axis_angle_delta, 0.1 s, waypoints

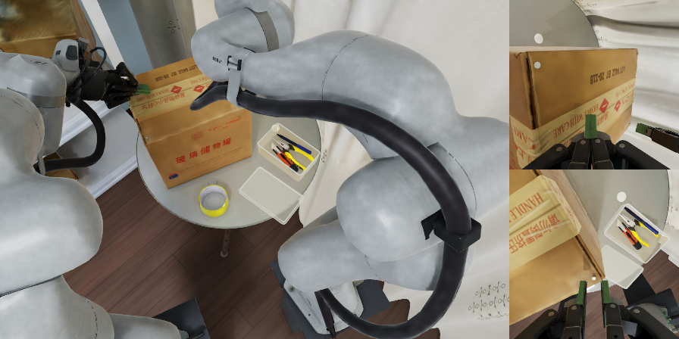R 419 -215 308, -1 -1 -100, -46 -89 1, 21. L 543 5 304, 6 -79 -62, 5 -61 79, 0. Camera -119 5 1055, 41 -19 -89, -42 -91 0

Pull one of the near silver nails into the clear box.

right position: -0.1 0.0 -1.6; rotation: 0.05 -0.39 -0.92 0.8; gripper: 2.0
left position: -0.1 0.0 -1.8; rotation: 0.93 0.29 0.23 0.4; gripper: 0.0
